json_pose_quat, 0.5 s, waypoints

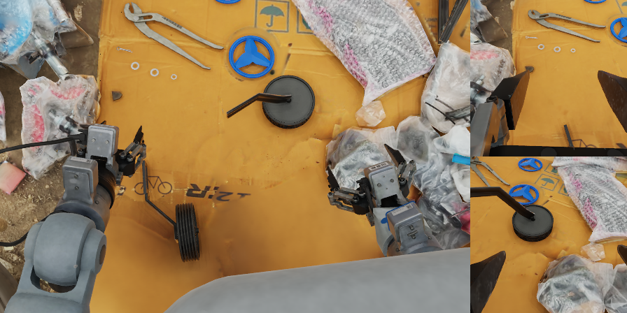R 329 -196 202, 81 11 -57, 23 -96 14, 101. L 426 195 204, 76 -18 -63, -25 -97 -2, 62. Camera 98 38 1170, 25 -3 -97, -12 -99 0
{"right": {"position": [0.329, -0.196, 0.202], "rotation": [0.007, 0.877, 0.135, 0.462], "gripper": 0.101}, "left": {"position": [0.426, 0.195, 0.204], "rotation": [0.047, 0.895, -0.116, 0.428], "gripper": 0.062}}

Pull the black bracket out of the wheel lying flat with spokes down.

{"right": {"position": [0.370, -0.156, 0.136], "rotation": [0.122, 0.836, 0.323, 0.427]}, "left": {"position": [0.447, 0.119, 0.187], "rotation": [0.094, 0.893, -0.258, 0.357], "gripper": 0.034}}
